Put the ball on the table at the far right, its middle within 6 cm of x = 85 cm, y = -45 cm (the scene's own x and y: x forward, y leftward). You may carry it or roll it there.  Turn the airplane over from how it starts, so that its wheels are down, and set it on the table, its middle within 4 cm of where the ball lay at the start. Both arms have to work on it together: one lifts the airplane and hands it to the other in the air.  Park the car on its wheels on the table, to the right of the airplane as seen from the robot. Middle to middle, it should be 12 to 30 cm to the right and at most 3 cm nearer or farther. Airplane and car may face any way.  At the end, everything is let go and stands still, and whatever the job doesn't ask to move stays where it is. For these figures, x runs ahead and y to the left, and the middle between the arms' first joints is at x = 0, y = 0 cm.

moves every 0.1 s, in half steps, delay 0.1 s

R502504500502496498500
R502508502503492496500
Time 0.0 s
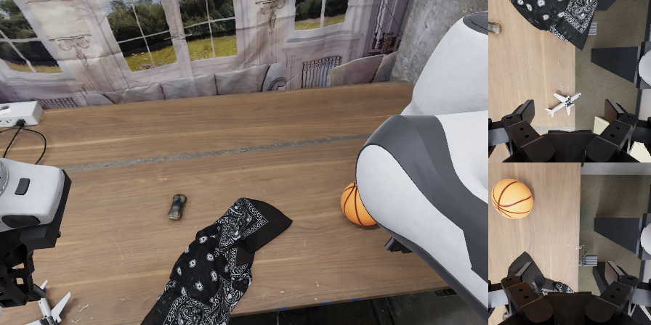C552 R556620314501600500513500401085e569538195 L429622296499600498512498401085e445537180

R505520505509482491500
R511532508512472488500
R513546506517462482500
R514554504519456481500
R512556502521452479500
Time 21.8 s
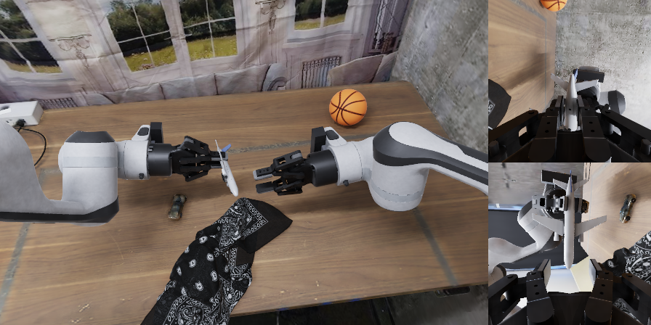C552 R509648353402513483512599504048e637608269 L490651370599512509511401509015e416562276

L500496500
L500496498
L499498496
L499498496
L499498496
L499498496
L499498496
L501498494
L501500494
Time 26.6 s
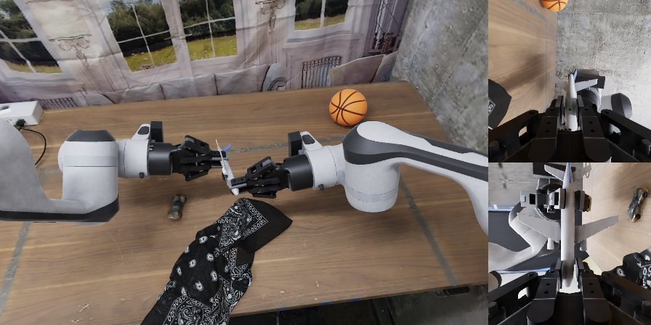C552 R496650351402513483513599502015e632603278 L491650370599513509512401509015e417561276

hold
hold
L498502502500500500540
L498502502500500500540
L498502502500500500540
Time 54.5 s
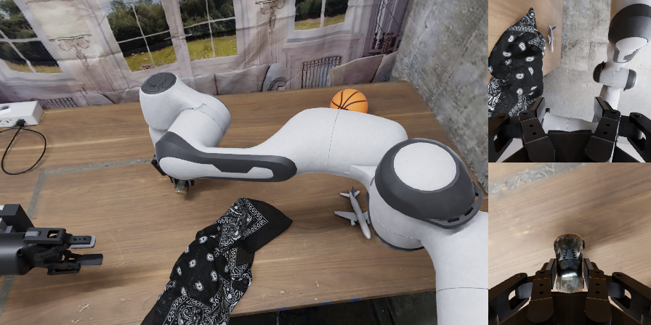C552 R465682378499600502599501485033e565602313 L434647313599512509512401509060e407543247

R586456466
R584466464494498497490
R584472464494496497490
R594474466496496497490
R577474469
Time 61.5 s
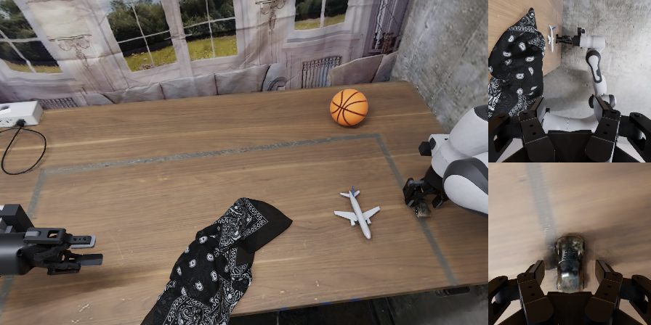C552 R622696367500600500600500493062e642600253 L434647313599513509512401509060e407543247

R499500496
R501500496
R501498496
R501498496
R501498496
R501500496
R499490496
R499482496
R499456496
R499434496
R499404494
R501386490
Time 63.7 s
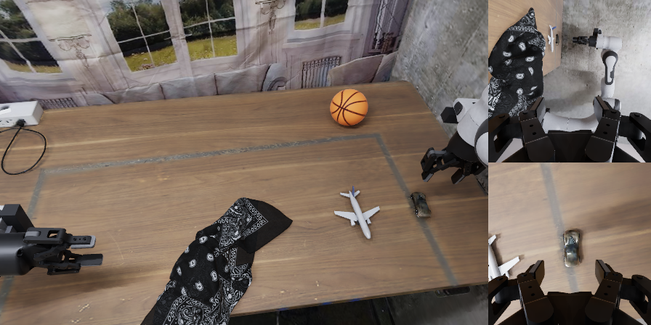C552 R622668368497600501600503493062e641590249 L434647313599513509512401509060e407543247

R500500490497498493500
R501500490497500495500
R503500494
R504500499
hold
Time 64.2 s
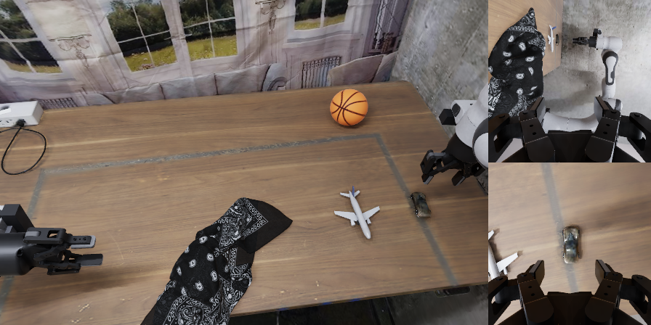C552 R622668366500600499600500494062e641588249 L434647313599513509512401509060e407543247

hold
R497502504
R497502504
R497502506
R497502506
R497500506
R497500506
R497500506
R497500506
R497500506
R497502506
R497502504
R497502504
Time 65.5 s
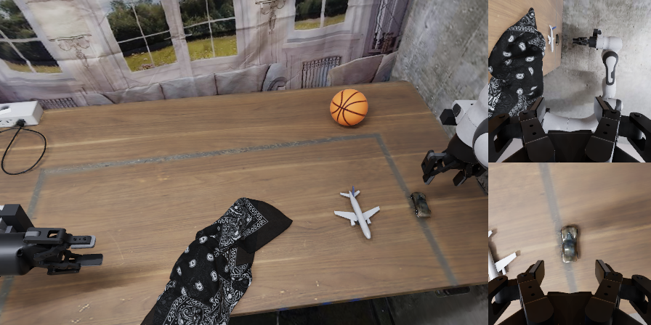C552 R622668366500600499600500493062e641588249 L434647313599513509512401509060e407543247

hold
hold
hold
hold
hold
hold
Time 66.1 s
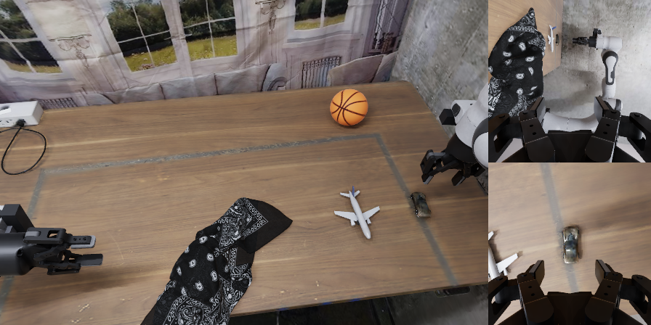C552 R622668367499600500600501493062e641588249 L434647313599513509512401509060e407543247

hold
hold
hold
hold
hold
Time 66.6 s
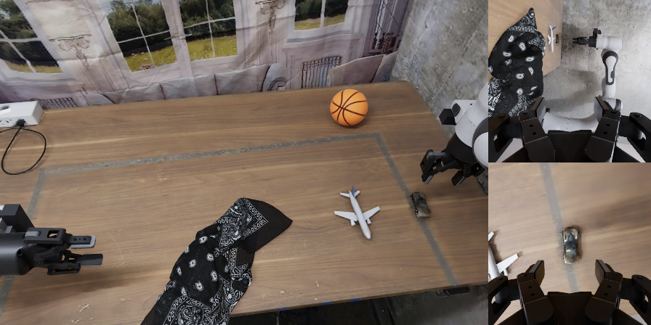C552 R622668367499600500600501493062e641588249 L434647313599513509512401509060e407543247

hold
hold
hold
hold
hold
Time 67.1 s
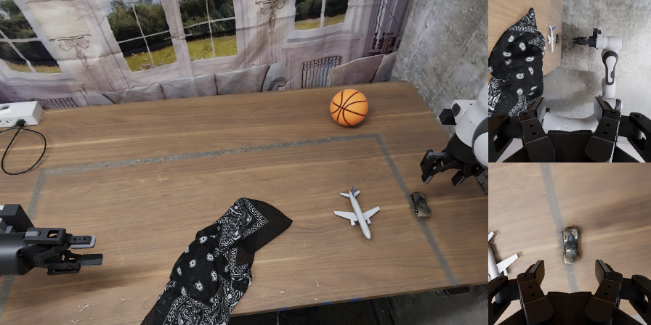C552 R622668367499600500600501493062e641588249 L434647313599513509512401509060e407543247

done
